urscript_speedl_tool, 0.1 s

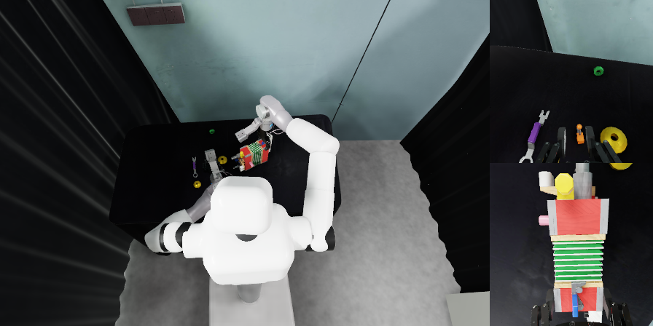R 93 1119 728, 0 100 0, -48 0 88, 60. L -179 1172 655, -32 44 84, 94 0 35, 29. Camera 1278, 0 88 48, 100 0 0

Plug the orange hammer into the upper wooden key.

speedl(in_tool([0.000, 0.000, 0.000, 0.00, 0.00, 0.00]), a=5) # right
rq_move(186) # right
speedl(in_tool([-0.092, -0.003, 0.034, 0.02, -0.07, -0.01]), a=5) # left
rq_move(152) # left
